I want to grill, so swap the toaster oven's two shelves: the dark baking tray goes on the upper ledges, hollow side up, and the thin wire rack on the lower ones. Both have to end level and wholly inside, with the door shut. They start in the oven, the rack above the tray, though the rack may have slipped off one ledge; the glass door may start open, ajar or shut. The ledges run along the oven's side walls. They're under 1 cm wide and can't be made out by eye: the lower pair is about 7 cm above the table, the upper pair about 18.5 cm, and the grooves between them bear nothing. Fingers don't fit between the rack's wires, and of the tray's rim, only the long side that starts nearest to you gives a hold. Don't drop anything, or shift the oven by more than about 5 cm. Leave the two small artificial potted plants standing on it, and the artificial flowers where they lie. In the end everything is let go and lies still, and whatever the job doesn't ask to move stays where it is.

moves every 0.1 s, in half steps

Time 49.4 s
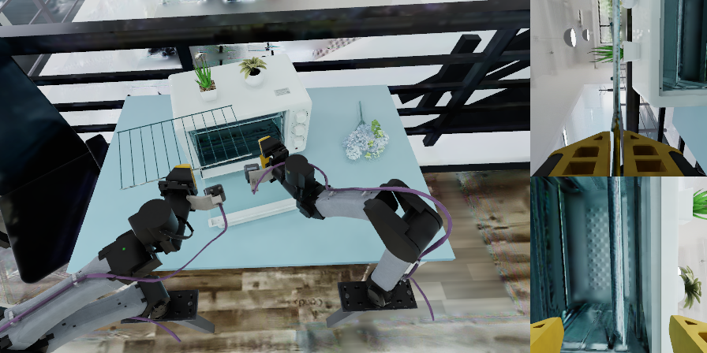C558 R495671384445512583495401511061 L453638348508505600499600495004

R573506486486496493500 L524522501502506498496
R580496494484496495500 L538528502502508496496
R576490500484494495500 L550536503502512496496
R574498504482492495500 L558542505502512496496
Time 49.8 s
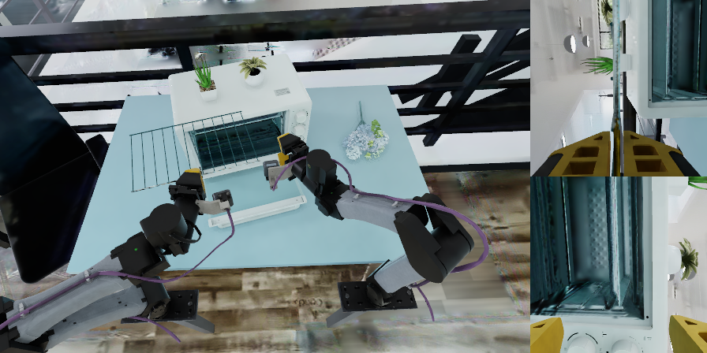C558 R509666384447516583494401515061 L458644348512505599498600495004

R572508506480492493500 L562548505504512496496
R568514506478490493500 L562546503504510492496
R566514506476490493500 L564544504506512492496
R546512503482490495500 L548526503507508490496
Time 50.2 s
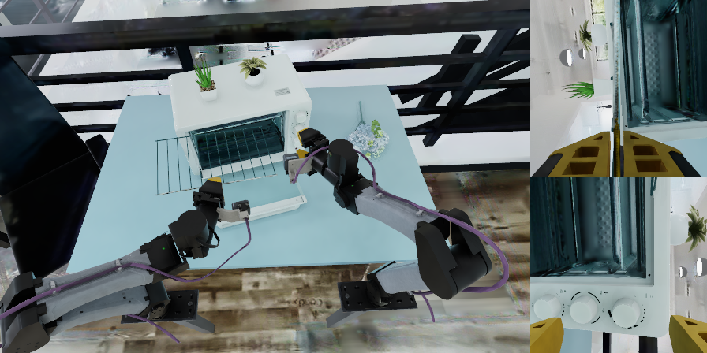C558 R523666386449524582493403524061 L468657350518508598494600493004

R544500504484488495500 L544524502507506490496
R546488509486488495500 L548526503507506490497
R561476515488488495500 L556544503504506494496
R545468513494488498500 L542538502
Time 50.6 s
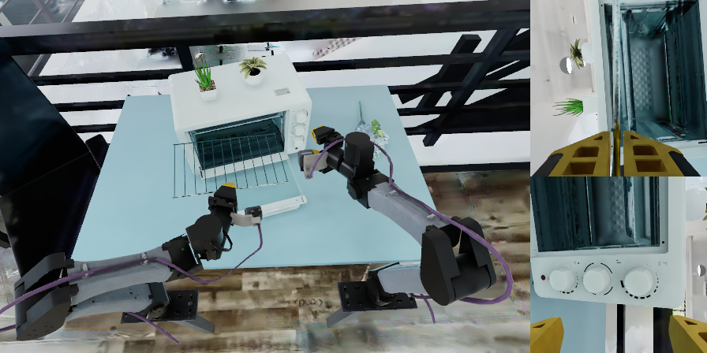C558 R532667388449532580492406532061 L476663350522508597494600493004

R544468508494486498500 L540536502504502496496
R548474507490486495500 L542532502504502492497
R563470514490488495500 L550546503504502494496
R546472509494488496500 L536538502
